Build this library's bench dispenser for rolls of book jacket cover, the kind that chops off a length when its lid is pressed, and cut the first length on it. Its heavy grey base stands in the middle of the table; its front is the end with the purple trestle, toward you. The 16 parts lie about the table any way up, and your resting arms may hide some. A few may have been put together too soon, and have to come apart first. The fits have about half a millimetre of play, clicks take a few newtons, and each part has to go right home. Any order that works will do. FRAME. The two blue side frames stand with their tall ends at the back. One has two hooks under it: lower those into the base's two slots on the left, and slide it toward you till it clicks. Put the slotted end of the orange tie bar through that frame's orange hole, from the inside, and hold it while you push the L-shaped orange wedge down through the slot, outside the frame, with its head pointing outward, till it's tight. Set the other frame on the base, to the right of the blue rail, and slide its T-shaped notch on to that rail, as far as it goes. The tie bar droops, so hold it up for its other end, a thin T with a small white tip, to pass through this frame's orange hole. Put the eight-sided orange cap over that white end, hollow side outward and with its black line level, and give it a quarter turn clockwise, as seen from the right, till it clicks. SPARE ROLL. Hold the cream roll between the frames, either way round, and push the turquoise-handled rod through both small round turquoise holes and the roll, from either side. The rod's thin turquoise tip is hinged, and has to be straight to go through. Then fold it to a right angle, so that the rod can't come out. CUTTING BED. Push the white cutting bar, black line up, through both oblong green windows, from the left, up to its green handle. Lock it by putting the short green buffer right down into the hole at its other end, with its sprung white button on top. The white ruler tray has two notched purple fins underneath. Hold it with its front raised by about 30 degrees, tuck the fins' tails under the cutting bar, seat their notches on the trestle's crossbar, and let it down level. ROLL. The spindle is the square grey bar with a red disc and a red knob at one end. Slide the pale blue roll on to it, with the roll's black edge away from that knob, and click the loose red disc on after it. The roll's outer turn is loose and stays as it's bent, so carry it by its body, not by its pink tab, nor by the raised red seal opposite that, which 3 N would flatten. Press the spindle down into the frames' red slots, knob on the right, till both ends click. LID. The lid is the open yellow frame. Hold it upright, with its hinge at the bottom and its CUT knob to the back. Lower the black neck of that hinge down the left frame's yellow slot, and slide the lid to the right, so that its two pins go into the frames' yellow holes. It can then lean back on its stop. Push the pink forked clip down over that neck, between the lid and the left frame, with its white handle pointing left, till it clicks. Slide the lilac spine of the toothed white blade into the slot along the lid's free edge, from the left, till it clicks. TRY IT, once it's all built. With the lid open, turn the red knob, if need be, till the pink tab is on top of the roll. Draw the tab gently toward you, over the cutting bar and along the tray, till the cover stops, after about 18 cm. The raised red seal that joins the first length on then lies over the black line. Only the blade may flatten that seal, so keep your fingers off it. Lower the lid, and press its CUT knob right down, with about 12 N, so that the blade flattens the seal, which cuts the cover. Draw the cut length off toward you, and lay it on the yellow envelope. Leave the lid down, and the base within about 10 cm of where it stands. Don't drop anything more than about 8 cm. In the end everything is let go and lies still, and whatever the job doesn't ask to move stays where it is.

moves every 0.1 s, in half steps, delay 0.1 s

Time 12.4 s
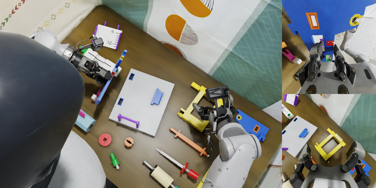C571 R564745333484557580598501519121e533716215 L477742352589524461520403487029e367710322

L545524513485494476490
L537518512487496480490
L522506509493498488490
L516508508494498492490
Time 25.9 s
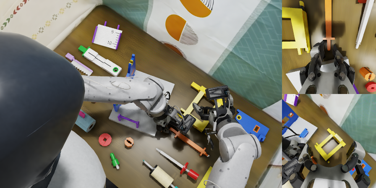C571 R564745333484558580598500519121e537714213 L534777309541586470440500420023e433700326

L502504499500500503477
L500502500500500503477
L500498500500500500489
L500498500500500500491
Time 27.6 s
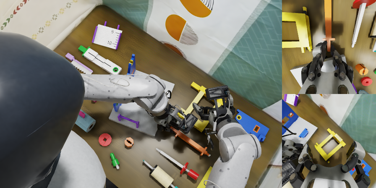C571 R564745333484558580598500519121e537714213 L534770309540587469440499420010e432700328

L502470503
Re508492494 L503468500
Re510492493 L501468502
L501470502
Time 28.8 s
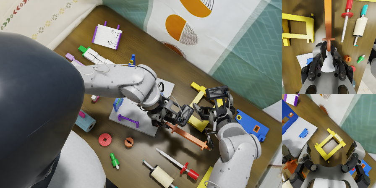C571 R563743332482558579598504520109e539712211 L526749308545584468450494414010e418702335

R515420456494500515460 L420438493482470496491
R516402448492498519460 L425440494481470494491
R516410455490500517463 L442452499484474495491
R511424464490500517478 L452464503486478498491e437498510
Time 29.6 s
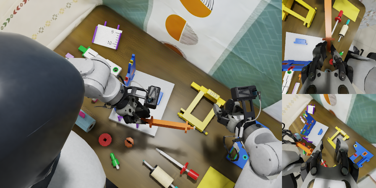C571 R563715318464559572592533519041e550699207 L505732308559575469481475405010e392706337

R500450480489498516500 L470474513488480497491
R491454492488500521500 L470476513486478498491e452494499
R473450498486498531500e525464516 L467470520482470496491e444494495
R466448511487498532500e525464523 L465468527482468496491
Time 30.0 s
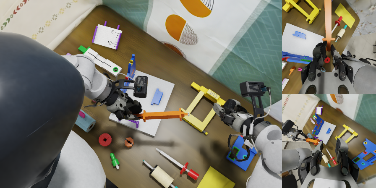C571 R559704316451557566584552517041e555692208 L498725312566570473499464407010e382706336

R466462515483498530500 L468470527480468497491
R457470525484498532500 L473472531480468497491
R450472533487498535500e510492543 L474474532481468494491
R443482541487496535500e510492543 L477476533481468494491
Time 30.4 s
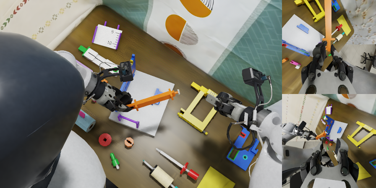C571 R550697320437550559568573510041e558689216 L493719318574564479519451415010e372705332

R445492544484498532500 L478480534480468497491
R463496531493498520500 L488488521489482498491
R464504532495496516500 L494492522490484497491
R457510543490498523500e502496536 L496490528488478497491
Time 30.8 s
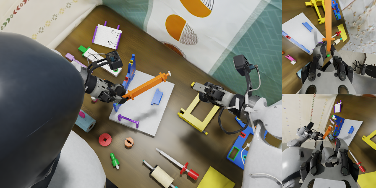C571 R542696327428543555554584504041e559689223 L490716324578561486532442425010e367706328

R451510545490498523500e502494536 L495490529488478497491
R458520544490498517500 L499492526488482497491
R453522548492498519500 L503494530486480498491
R449526551491498522500 L504496535486478498491
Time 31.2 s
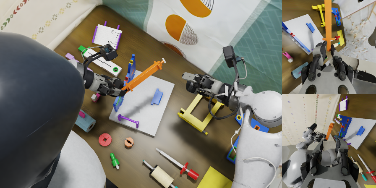C571 R532699336422535551540591498041e558690231 L489715330580559492542435437010e366708325

R465516534495498514500e495498529 L503498523493486498491
R468518534496498511500e497496530 L507500525493486498491
R467528543494500512500 L511502534489482498491
R456532551494498515500 L512502539486480498491
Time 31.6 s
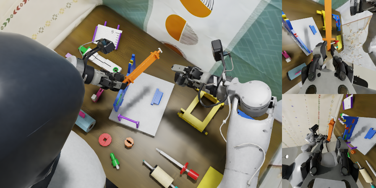C571 R525703344418529549531595495041e555692238 L490714336582558498548430447010e368710322

R467522535496498511500 L508502527490486497491e520518480
R468522537496498511500 L513504530490486497491e526520481
R467526543496500511500e483500540 L518508537489484498491
R463528541496498511500e483498540 L517506540492484499491
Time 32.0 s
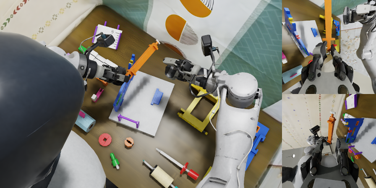C571 R518708353415524548522597492041e551694247 L493715343582557502552426459010e372713319

R471524532495498506500 L515504534493486498491
R481516522 L511502522496490498491
R483512518498500504500 L509502518497492500491
R486512518 L509502518497494500491
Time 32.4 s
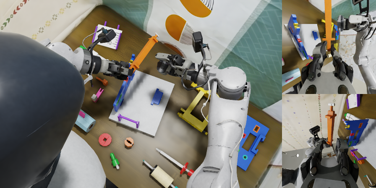C571 R514712358414522547519598489041e548694252 L495716348583556506555424465010e376715318

R486512515500500503500 L509504516497494500491e520512487
R488508511500498503500 L508502514497494500491e521512484
R490508510 L507502510496494498491
R488508511500500503500 L504504512497494500491
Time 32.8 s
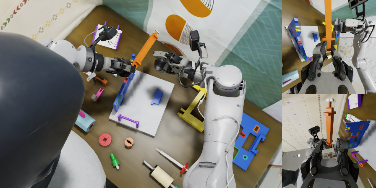C571 R512714360414520547517598489041e547694255 L497716350583556508555423469010e379717317

R490508510e500490513 L504506512
R490510510498500504500e500488513 L505504514497496500491
R496510505 L506500511
R500504503 L504500505
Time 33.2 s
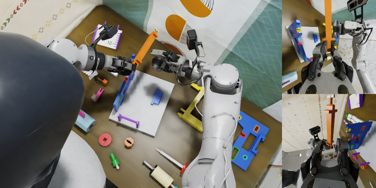C571 R510715362414519547515598488041e546693257 L497717352582556509556422472010e381717316

Le508504491
Le507504492
hold
hold
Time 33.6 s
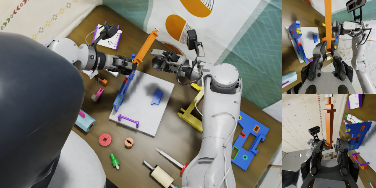C571 R510715362414519547515598488041e546693258 L498717352583556509556422472010e381718316

hold
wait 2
R483504508499498498500
R470508513
R471508512498500497500
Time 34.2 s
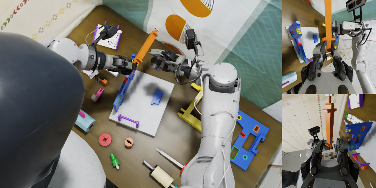C571 R507716363413519546515598488041e545693259 L498717352582556509556422472010e381718316

R477508510
R479506508
R479506508
R482506506
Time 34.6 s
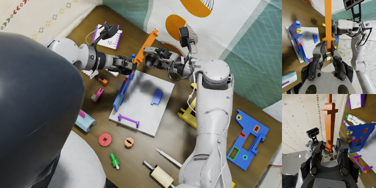C571 R503716365414520546516598487041e544693260 L498717352582556509556422472010e381718316

R485506506
R490506503
R491506504
R489506506e499494508
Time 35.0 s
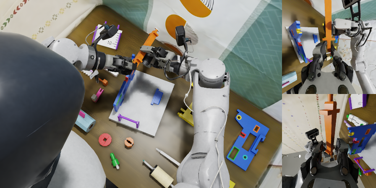C571 R501717367414520546516598487041e543694261 L498717352582556509556422472010e381718316

R489506506
R497504502499498498460
R500502500500500500460
R500500500500500500473
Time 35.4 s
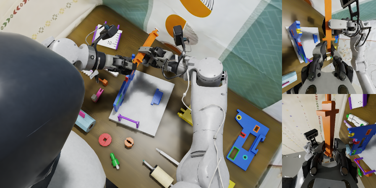C571 R500718367413521545517598487026e543693262 L498717352582556509556422472010e381718315

R500500500500500500476
R500500500500500500476
R500500500500500500476
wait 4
L500498500500500500514
L500498500500500500511
L500500500500500500507
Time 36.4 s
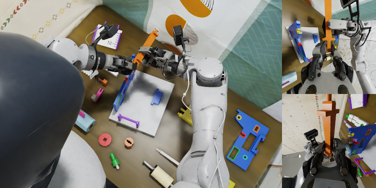C571 R500718367413521545516598487026e543693262 L498717352582556509556422472020e381718315

hold
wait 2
L486492498
L475482497
L456472495
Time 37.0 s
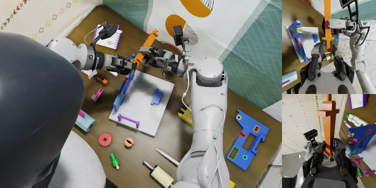C571 R500718367413521545516598487026e543693262 L495715352583556509556422472020e379717316

L444466495
R512502493496508498490 L456496501505500506511
R526504485490516497490 L472532506509502516511e483494500
R540510477489524496490 L475558507511506524507e486492508
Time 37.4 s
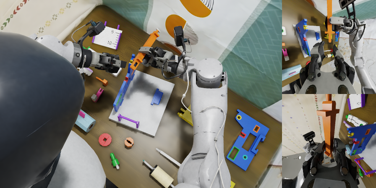C571 R502718366416523549517597482026e545694257 L487714352580559511559426469029e373715316

R545512473488530494490 L472566506511506527500
R530510477489520496490 L479546506509504518500
R524510479489518496490 L479548506509504518500
R530514483488526494490 L473562508512506526500
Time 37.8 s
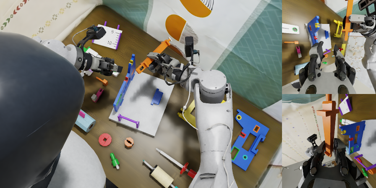C571 R509721363427531561516594471026e550696246 L482725353570570513569438462030e371713319

R522512483492518496490 L479548506508504521500e496496505
R521516484492518496490 L479546506509504518500e500500500
R525522486488526494490 L475558507511506522500
R515516486490520497490 L477552503507504520500
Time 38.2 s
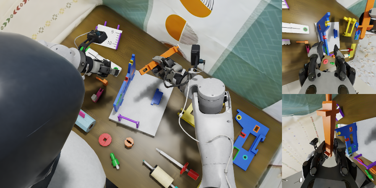C571 R514725361440539570514591461026e552698238 L477736355559579517576453455030e369711321

R512518489490520497490 L479548506508504521500
R517524490488526494490 L474560509512506526500
R510518490492518496490 L479548506509506518500e502498503
R508520491490518497490 L478548504509504518500e503502500
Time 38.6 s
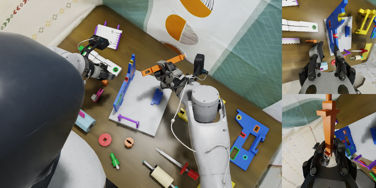C571 R517729359452546575510588453026e551700233 L473745356547586521580468450030e368709324

R514528492486526495490 L472560506511504524500
R504520492490518497490 L477548503508504521500
R501520494490518497490 L479546506508504521500
R508528497488526494490 L474560509512506526500
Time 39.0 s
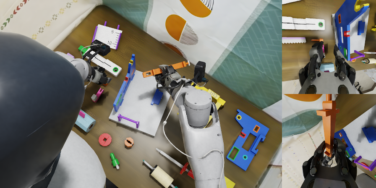C571 R520734358468555577505583444026e549703231 L469755358535590526583484446030e369709325

R498520497493518498490 L479548506509506518500e509506498
R495522496492518499490 L482536503506504515500e507508492
R505534496486528495490 L481540504506502515500
R494542499486532495490 L487528500503502510500
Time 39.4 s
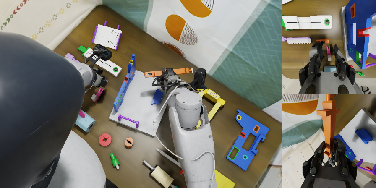C571 R523741358485562577497577437026e543708231 L464764359524592531582498443030e371709326

R488544501485530496490 L497510500
R482548506485530496490e455528534
R481548512485532496490e455522539
R482530506490516497490
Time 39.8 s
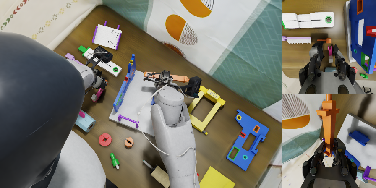C571 R523751359507571570484570431025e534715236 L464765359522592531582499443030e372710326

R479524508494512499490
R489532506490516497490 Le503508488
R482534506492514499490e485500529 Le502510486
R485526506494512499490e498494527
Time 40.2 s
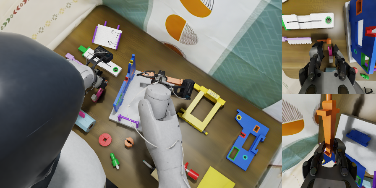C571 R520756360514574566477567429025e528717241 L464765359523592531582499443030e372710325

R495514504495506496490
R494508505496504498490
R494510505497506500490
R491514504497506500490e500494517
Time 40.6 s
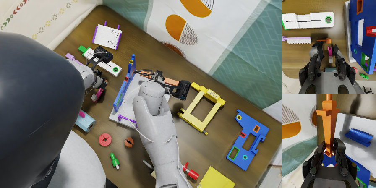C571 R519759361518576563475565428025e527717244 L464766359522592531582499443030e372711325

R491514504496506498490e506490518
R496512505496506495490
R496510505496506498490
R494508502
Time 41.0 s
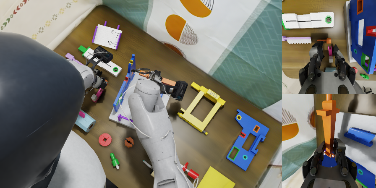C571 R518762362522577559472563428025e527716247 L464766359522592531582499443030e372711324

hold
hold
hold
L504514505
L506526508
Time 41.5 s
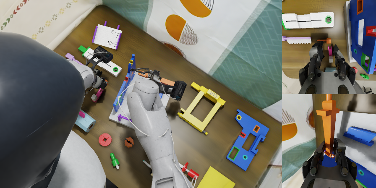C571 R518762362522578559472563428025e526716248 L465766360523592531582500442030e372711324

L504524505
L504520505
L505518506
L504516505
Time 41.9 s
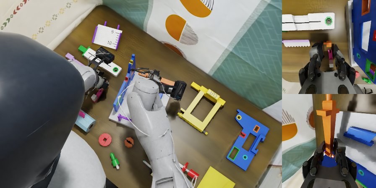C571 R518762362522578559472563428025e526716248 L465771361522592531582500443030e374712323

L504514505
L505514504
L504514502
L504512502e508510487
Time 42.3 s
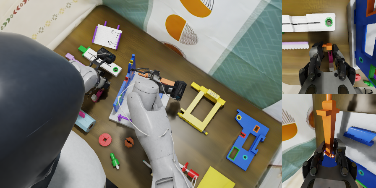C571 R518762362522578559472563428025e526716248 L466774362522592531582500443030e375713322

L501508502e508508487
L500504500500500500469
L500502500500502500469
L500500500500500500483
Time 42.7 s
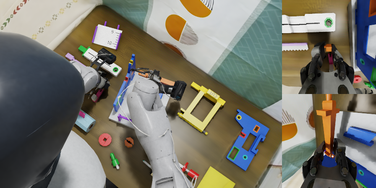C571 R518762362522578559472563428025e526716248 L466775362523592531581500442018e376714321

L500500500500500500483
L500500500500500500483
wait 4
R496512501 L500484500
R491524504500500503490 L500470500
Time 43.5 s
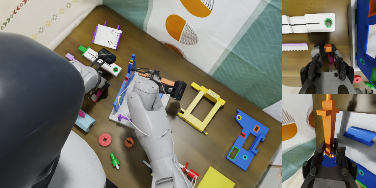C571 R517763362522578559472563428025e525716248 L466774362522593530582500442018e375714321

R485526506 L504454505498500494490
R482522506 L505446506496498488490
R482510506 L504456512490496477490
R484504505 L503474510484496469490
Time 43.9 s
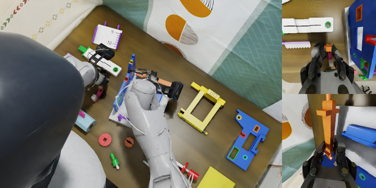C571 R514767363521578559471562427025e524716249 L468765362531591526581489442018e372713321

R492500503 L495484514483492468490
Re508492507 L497484512482492466490
Re510492507 L497486512480494467490
R504500499 L495488514481492469490
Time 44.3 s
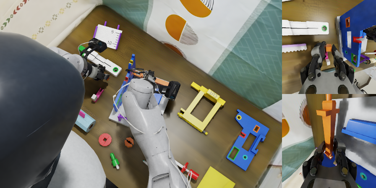C571 R513767364521578559471563427025e524716250 L468761364552584515576462448018e367713314

L496488515481492469490
L498488511480492467490
L496488515482492466490
L497490512482492466490
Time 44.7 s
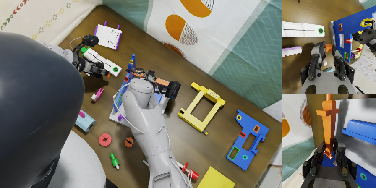C571 R513767364521578559471563427025e524716250 L468758366571570507565437458018e365715308

L495490514481492469490
L498488514480492467490
L498488514480492467490
L497490512480494467490
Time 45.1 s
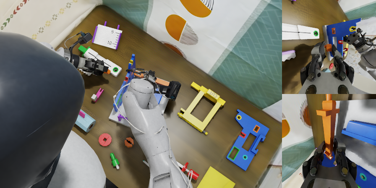C571 R513767364521578559471563428025e525716250 L468755368586551502549418471018e367717304

Re508494507 L500490513480494467490
Re508492507 L501488514481494469490
L501484514480494467490
L501486514481494469490
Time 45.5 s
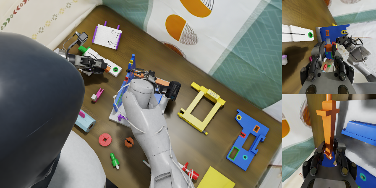C571 R513767363522578559471563428025e525715251 L468752370596528499527405485018e371718303

L500494510488496481490
L502492509490496483490
L501486512486496475490
L502492509489496478490
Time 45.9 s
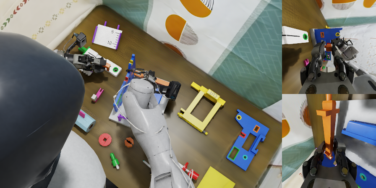C571 R513767364521578559471563428025e525715251 L468750372599514499514401493018e374720303

L502492509491496482490
L502488509490496480490
L500494507494498489490
L501498504
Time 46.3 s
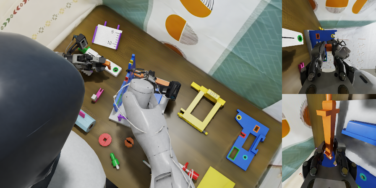C571 R513767364521578559471563428025e526715251 L468749373600500501500400501018e378720303

L500496503
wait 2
R497500502498500501490
R491500504
R489500506
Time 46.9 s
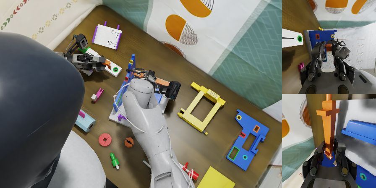C571 R512767364521578558471562427025e525715251 L468749373600500501500400501018e379720304

R488500504
R488500504
R486500505497502500490
R492500503
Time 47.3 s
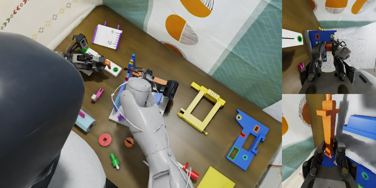C571 R511767364521579558471562427025e524715252 L468749373600500501500400501018e379720304

R494500502
hold
hold
R495500504
R491500504
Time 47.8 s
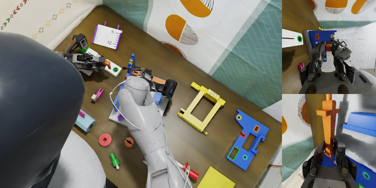C571 R509767365522579557470561427025e523715253 L468749373600500501500400501018e379720304

R491500504
R491500504
R489500506
R485500506503498500490
